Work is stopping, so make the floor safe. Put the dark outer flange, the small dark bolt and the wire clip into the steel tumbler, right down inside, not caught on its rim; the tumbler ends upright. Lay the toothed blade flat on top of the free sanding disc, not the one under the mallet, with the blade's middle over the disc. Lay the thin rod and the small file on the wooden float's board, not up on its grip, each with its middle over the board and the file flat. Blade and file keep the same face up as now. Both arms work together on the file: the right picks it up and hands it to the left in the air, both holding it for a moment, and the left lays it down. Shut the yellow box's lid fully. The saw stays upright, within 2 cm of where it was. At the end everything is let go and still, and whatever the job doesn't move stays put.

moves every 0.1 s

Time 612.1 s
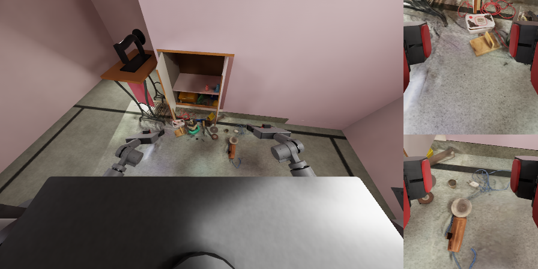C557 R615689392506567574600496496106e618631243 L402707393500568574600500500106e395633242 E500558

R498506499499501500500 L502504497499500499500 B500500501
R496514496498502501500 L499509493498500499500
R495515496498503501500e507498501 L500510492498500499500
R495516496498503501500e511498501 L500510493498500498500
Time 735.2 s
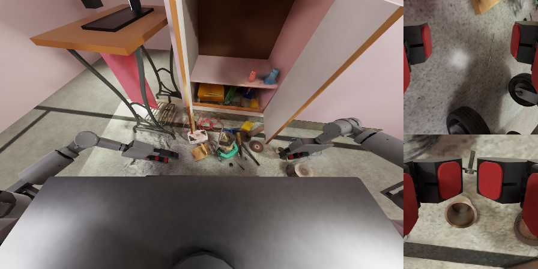C557 R662710334501600505400501500003e668581263 L444693324568573506573432495106e342606254 E500558

B516489500
B516489500
B516489500
B516489500
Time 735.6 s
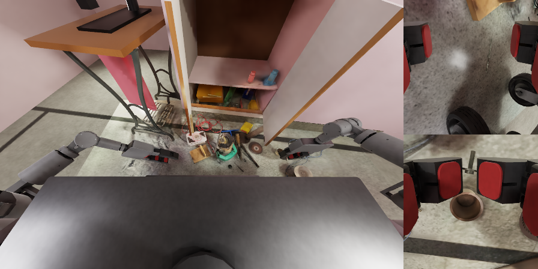C558 R665714335501600505400501501003e669584263 L446697327568573506573432494106e344610258 E500558

B512492500
B508494500
B505497500
hold
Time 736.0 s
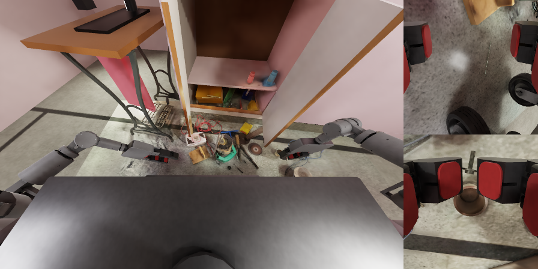C557 R665710330501600505400501501003e670581259 L447693322568573506573432494106e344606253 E500558

hold
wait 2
R500501505
R501502511
R500502514
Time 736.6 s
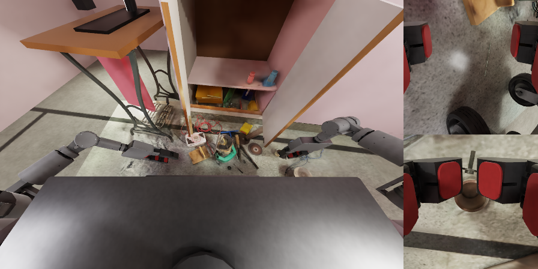C557 R665710333501600505400501501003e668581262 L447693322568573506573432494106e344606253 E500558

R499502514
R499501513
R499501511
R500501510
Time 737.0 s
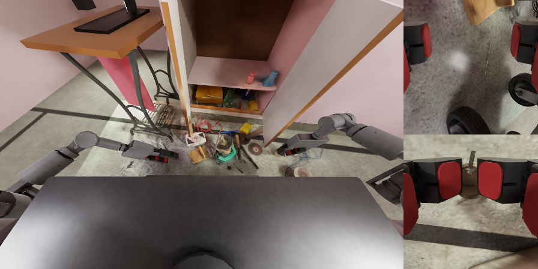C557 R665711339501600506400501501003e666582266 L447693322568573506573432494106e344606253 E500558

R499501507
R499502507
R500502507
R500501507
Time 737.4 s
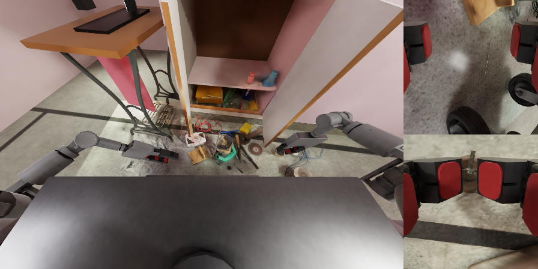C557 R665712341501600506400501501003e664583269 L447693322568573506573432494106e344606253 E500558

R499502506
R499502505
R500501505
R500501505
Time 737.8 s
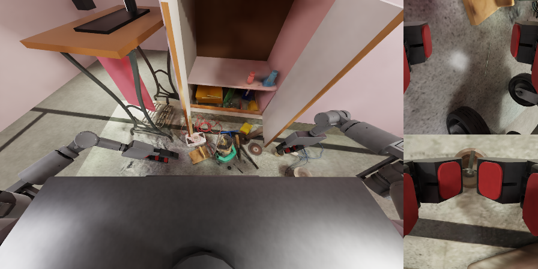C557 R665712344501600505400501501003e662584272 L447693322568573506573432494106e344606253 E500558

R500501505
R499501504e495507503
R499501504e495507503
R499502503
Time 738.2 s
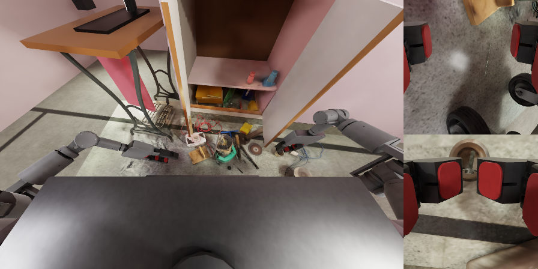C557 R665712346500600506400500502003e660585273 L447693322568573506573432494106e344606253 E500558

R500501503
R500502503
R500503503
R500504502
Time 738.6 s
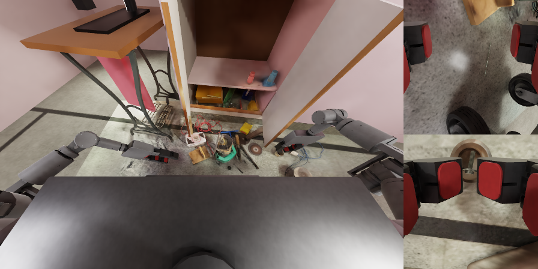C557 R665713346501600505400501501003e659586275 L447693322568573506573432494106e344606253 E500558

R500504502
R500503502
hold
hold
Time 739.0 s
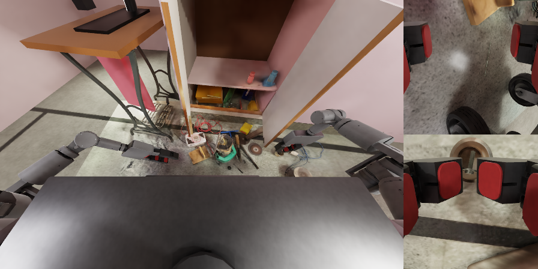C557 R665714347501600505400501501003e658586275 L447693322568573506573432494106e344606253 E500558

hold
hold
R500499500500500500540
R500499500500500500540
R500499500500500500540
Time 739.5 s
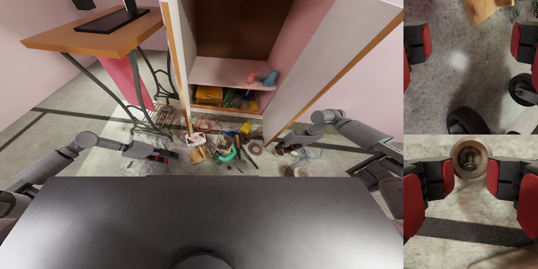C557 R665714347501600505400501501055e658586275 L447693322568573506573432494106e344606253 E500558

R500498500500500500540
R500496500500500500540
R500495500500500500526
R500493500500500500512
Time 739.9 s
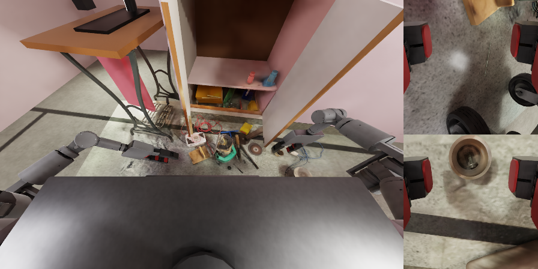C557 R665713347501600505400501501106e659585275 L447693322568573506573432494106e344606253 E500558

R500491500
R500489501
R500488500
R500493500e500503498
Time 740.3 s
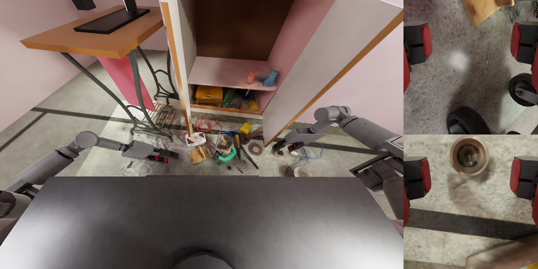C557 R665709347500600505400500501106e660584275 L447693322568573506573432494106e344606253 E500558

R500498500e499505499
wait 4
B496498501
B491496500
B487495500
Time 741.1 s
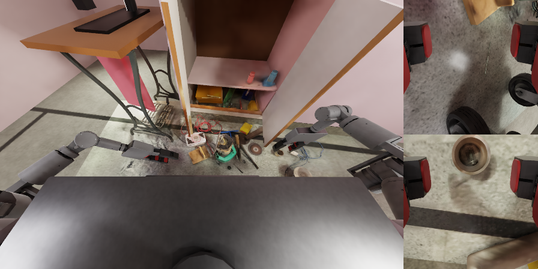C557 R665708348501600506400501501106e660585274 L447693322568573506573432494106e344606253 E500558

B483494500
B482494500
B481494500
B481494500
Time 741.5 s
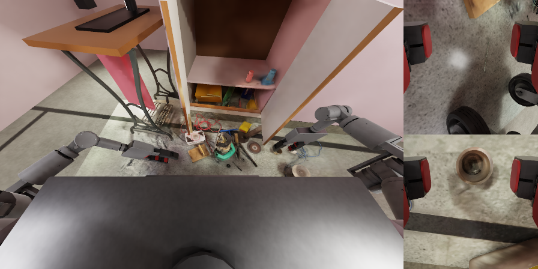C557 R663709350501600506400501500106e658586277 L445694322568573506573432495106e343607252 E500558

B481495500
B482495500
B482495500
B482494500
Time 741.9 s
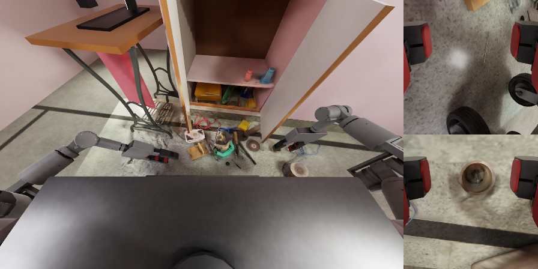C558 R661706347501600506400501500106e656583273 L443690319568573506573432495106e341603249 E500558

B482494500
B481494500
B481494500
B481494500
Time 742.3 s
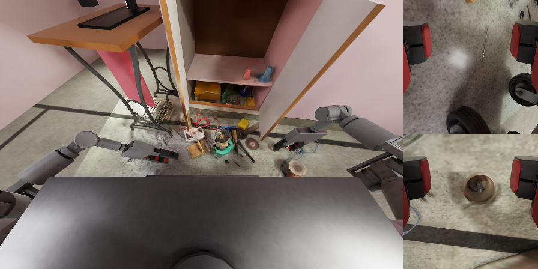C558 R664711348501600506400501501106e659588275 L445696322568573506573432494106e343609253 E500558

B481494500
B481495501
B486496500
B491497500
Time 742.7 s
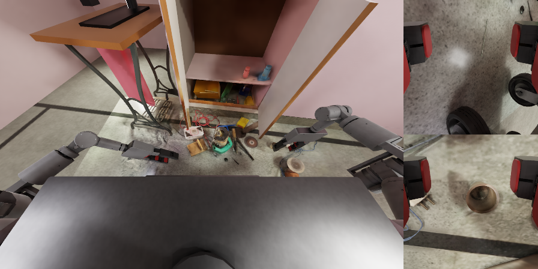C557 R666703349501600506400501501106e660580275 L447688323568573506573432494106e345601253 E500558

B495498500
hold
hold
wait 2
R491502498e499502500
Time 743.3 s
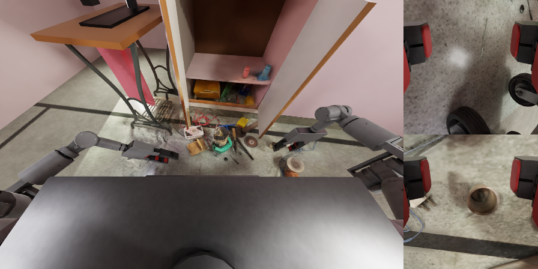C557 R665703349501600506400501501106e660580276 L447688323568573506573432494106e345601253 E500558

R469506492498499500500e496506500
R443511484496498500500e492510502
R427512476496497499500e490513502
R425510471497496499500e491513500
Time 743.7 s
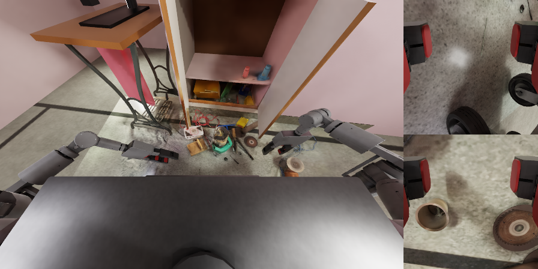C557 R644706343501600502400501499106e658584276 L447688323568573506573432494106e345601253 E500558

R437507473498497500500e492511500
R459504480e494508500
R484501493e498503500
R499500499
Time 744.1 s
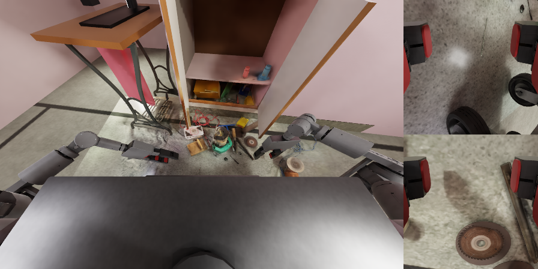C557 R625708335501600500400501496106e655587276 L447688323568573506573432494106e345601253 E500558

hold
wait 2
R492502503e494503504
R471507512e479510515
R446511520500499501500e461517525
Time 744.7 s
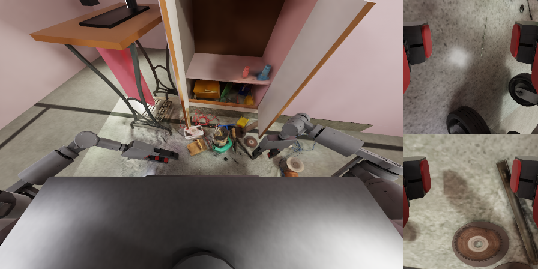C557 R619711338502600499400502496106e649590280 L447688323568573506573432494106e345601253 E500558

R427511523e447519529
R423509519501498501500e442517526
R431505513501497500500e448512520
R453502506e464506513
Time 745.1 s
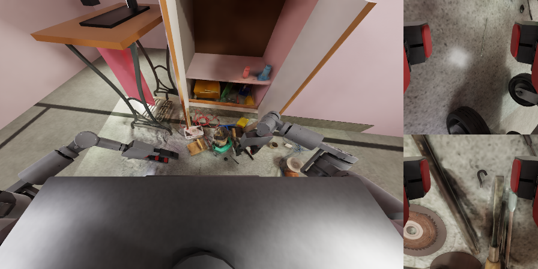C557 R589714345500600500400500493106e629596289 L447688323568573506573432494106e345601253 E500558

R480501503e485502505
R497500501
hold
hold
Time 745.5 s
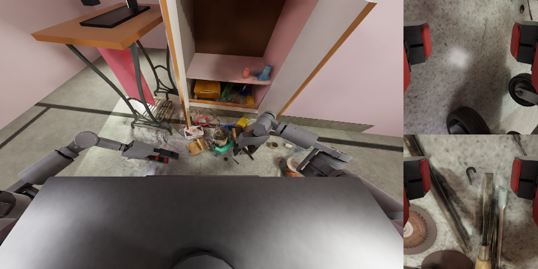C557 R587714346500600500400500493106e626596290 L447688323568573506573432494106e345601253 E500558

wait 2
R500506502500500500460
R501511504500500500460
R501511505500500500460
R499509505500499501460
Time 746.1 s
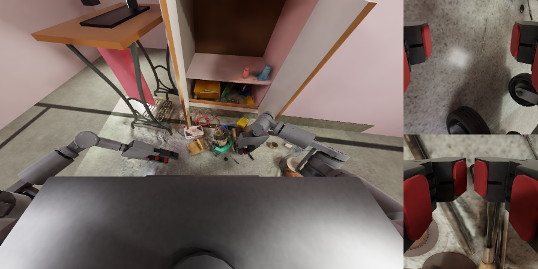C557 R588717347501600500400501493019e625596291 L447688323568573506573432494106e345601253 E500558

R500509504500499500482
R500508503500500500484
R500507503
R500506503
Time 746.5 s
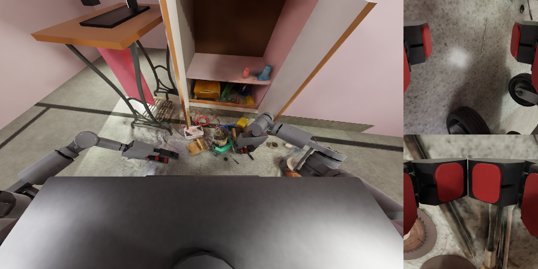C557 R588720349501600500400501493002e623597291 L447688323568573506573432494106e345601253 E500558

R499503501
hold
hold
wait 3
R500502500
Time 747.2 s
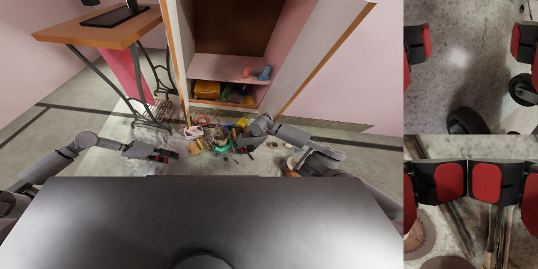C557 R588721349500600500400500493002e622597291 L447688323568573506573432494106e345601253 E500558

R500505500
R500506500
R500505500
R500504500
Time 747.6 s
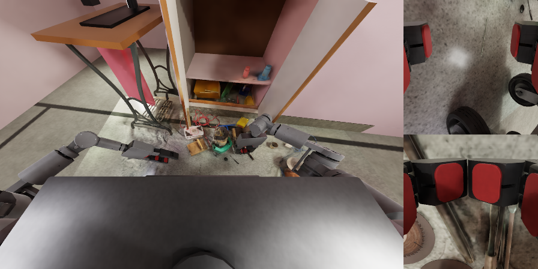C557 R588723349500600500400500493002e621597291 L447688323568573506573432494106e345601253 E500558

R500504500
R500504500
R500504501
R500504501
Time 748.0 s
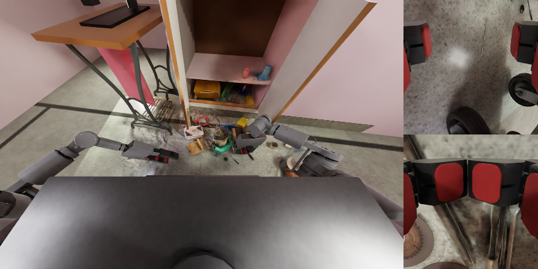C557 R588724349500600500400501493002e620598291 L447688323568573506573432494106e345601253 E500558

R500504500
R499504499
R499505500
R500505500
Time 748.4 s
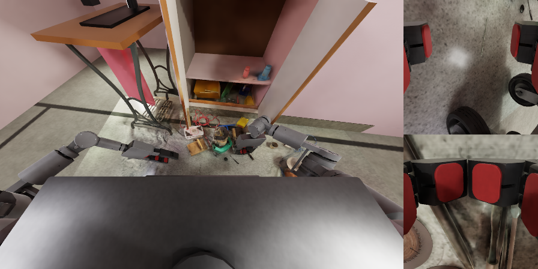C557 R588726349500600500400501493002e619598291 L447688323568573506573432494106e345601253 E500558

R500504500
hold
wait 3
R500501500
R500502500
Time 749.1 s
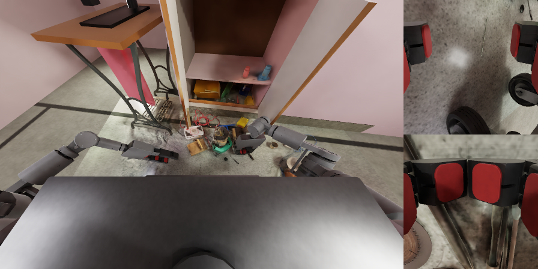C557 R588727349500600500400500493002e619598291 L447688323568573506573432494106e345601253 E500558

R500502500
R500503500
R500503500
R500503500
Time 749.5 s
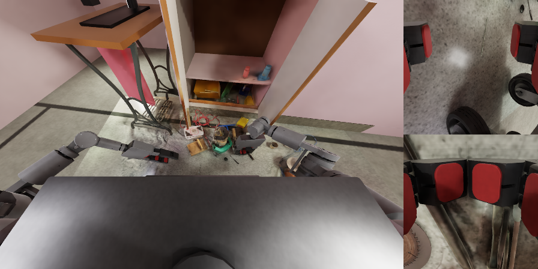C557 R588728349500600500400501493002e618599291 L447688323568573506573432494106e345601253 E500558

R500502500
R500500500
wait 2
R500499500
R500498499
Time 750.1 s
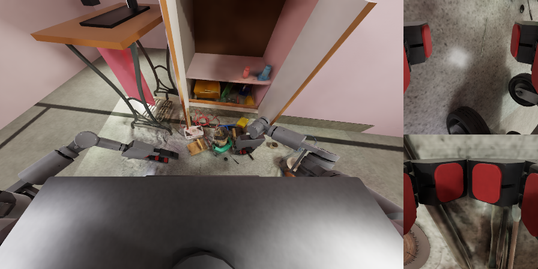C557 R588728349500600501400500492002e618599291 L447688323568573506573432494106e345601253 E500558

hold
hold
hold
R500501500
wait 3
R500507500
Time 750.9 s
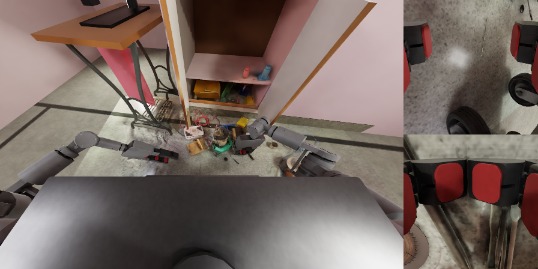C557 R588729349500600501400500492001e619599291 L447688323568573506573432494106e345601253 E500558

R500509500
R499508499e495502500
R498500501
R496511497e493503499
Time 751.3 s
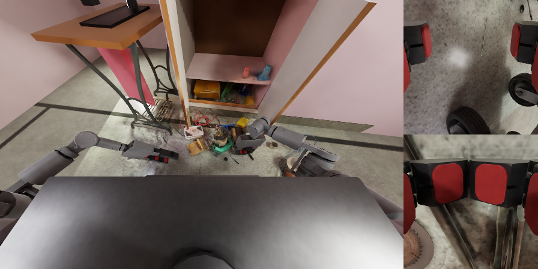C557 R589729350501600501400501493001e618599291 L447688323568573506573432494106e345601253 E500558

R498506499
R494510493499497501500e497504497
R498502492500495500500
R493512483499492501500e504508492
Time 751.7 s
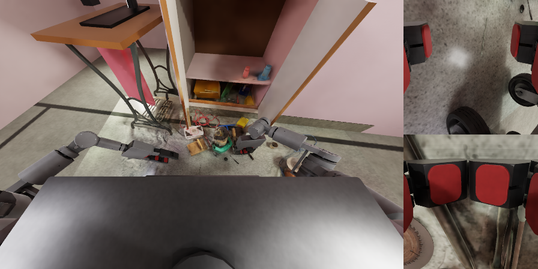C557 R589730349501600502401501489000e620599290 L447688323568573506573432494106e345601253 E500558

R498509486499493501500
R503506488499495500500
R503504490500495500500
R503507480499493499500e510506491
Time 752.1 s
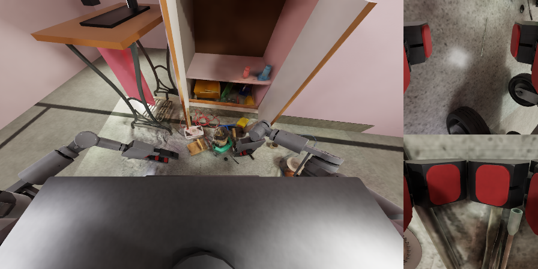C557 R588731347500600502401500483000e622600288 L447688323568573506573432494106e345601253 E500558

R500500500500500500500
R500500500500500500500
R501497504
R501499502
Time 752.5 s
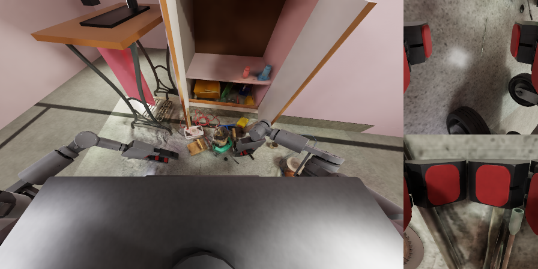C557 R589730347500600502402500483000e622600288 L447688323568573506573432494106e345601253 E500558

hold
R500502500
R500502500
hold
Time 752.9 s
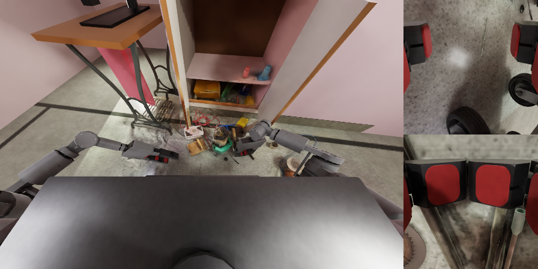C557 R590730347501600502401501483000e622600288 L447688323568573506573432494106e345601253 E500558

hold
R499504500
R500504500
R500499501
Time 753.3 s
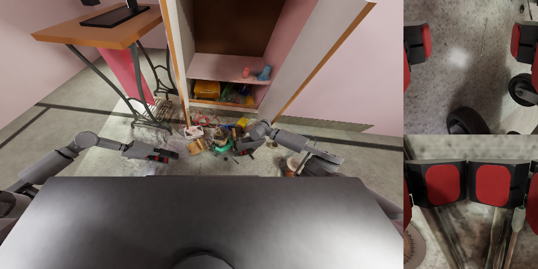C557 R589730348501600502401501483000e622600289 L447688323568573506573432494106e345601253 E500558

R497503497
R499503499
R500504500
R498502501499503500500
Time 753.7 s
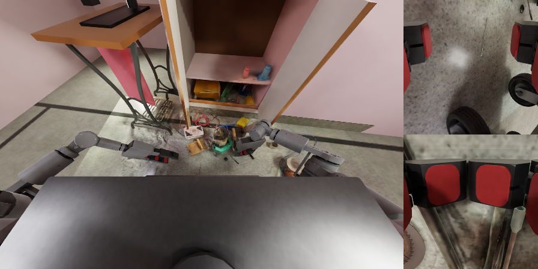C557 R590730348501600502401501484000e622600289 L447688323568573506573432494106e345601253 E500558

R494505499498506500500
R494504495498503500500e492501502
R497503493499497501500
R501503491500495500500
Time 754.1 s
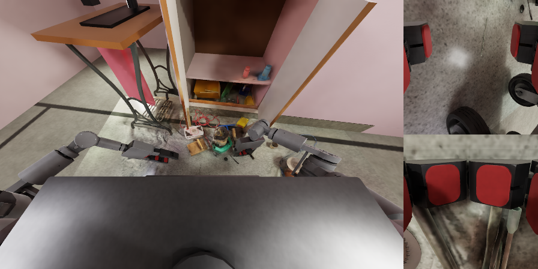C557 R588731347500600501401500484000e620600289 L447688323568573506573432494106e345601253 E500558

R503504491500495500500
R503502491500495500500
R503500490500495500500
R503501489500489500500
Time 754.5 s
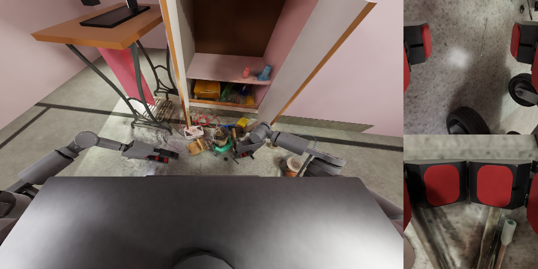C557 R588731343499600502403500475000e624601287 L447688323568573506573432494106e345601253 E500558

R502501490500483500500
R502501491500482500500
R502502490499482499500
R502502490499482499500
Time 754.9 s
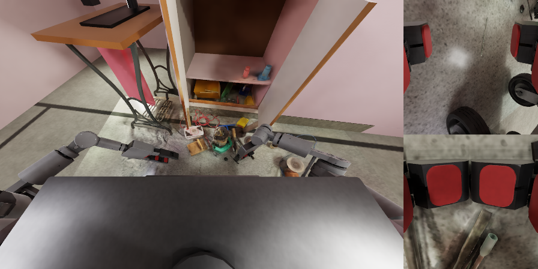C557 R588731340500600502414501450000e628601285 L447688323568573506573432494106e345601253 E500558

R502500490500481500500
R503499490500482500500
R506503479499476499500e513500493
R502503486499478500500
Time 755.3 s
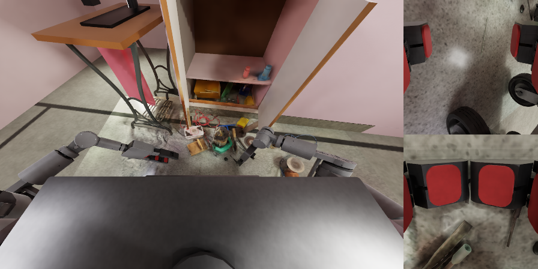C557 R589731336500600501430501429000e631600284 L447688323568573506573432494106e345601253 E500558

R505502487499480500500e509499496
R504500488500479500500
R500504478499474500500e512500493
R501503484499478500500
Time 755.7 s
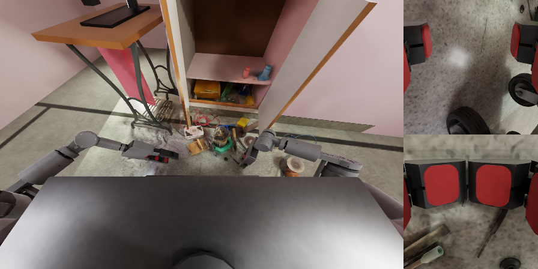C557 R590731332500600501454501411000e635600282 L447688323568573506573432494106e345601253 E500558

R501501491500482500500
R502501491500482500500
R503501490499481500500
R500500500500500500500
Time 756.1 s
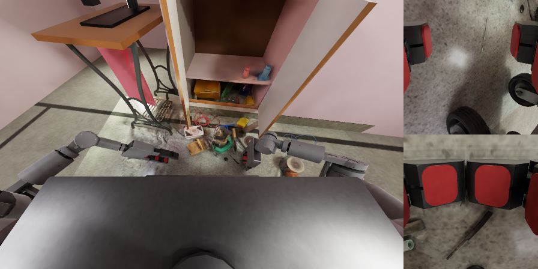C557 R590731329499600501475501403000e637599282 L447688323568573506573432494106e345601253 E500558

R500500500500500500500
R501500497500495500500
R501501498
hold
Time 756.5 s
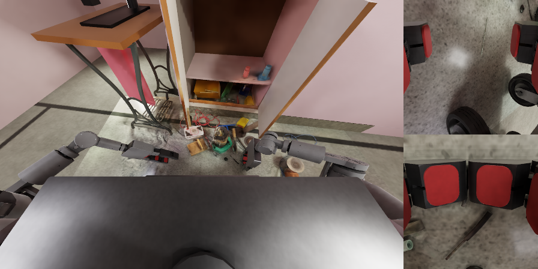C557 R590731329499600501477501403000e638599282 L447688323568573506573432494106e345601253 E500558

hold
R500499500
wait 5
R501501497
R501501495499499500500
R502500494499491500500
R501500492500484500500
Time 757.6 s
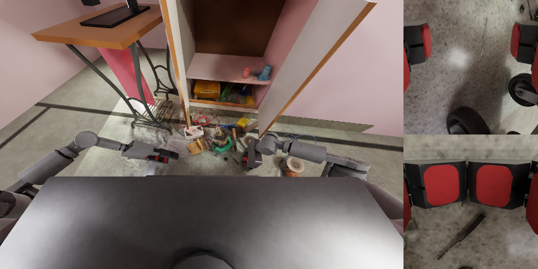C557 R591731327499600501486501401000e638598281 L447688323568573506573432494106e345601253 E500558

R501500494500489500500
R502500495500491499500
R501500494500488500500
R501500495500488500500
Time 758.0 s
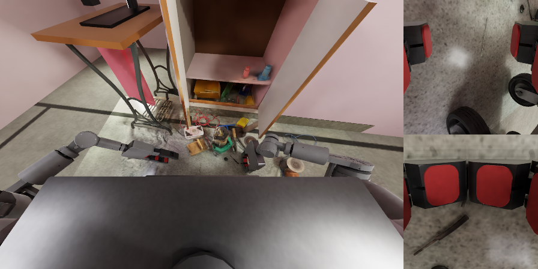C557 R591731324500600500502500400000e640597281 L447688323568573506573432494106e345601253 E500558

R502501495500489500500
R501501495500490500500
R501500496500490500500
R500500496500492500500
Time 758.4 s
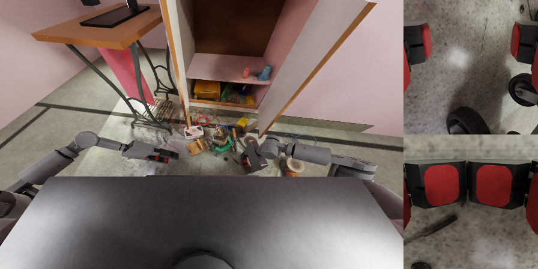C557 R592731323500600501517501401000e642597280 L447688323568573506573432494106e345601253 E500558

R501500496500492500500
R501500496500491500500
R501502495500491500500
R501502496500491500500
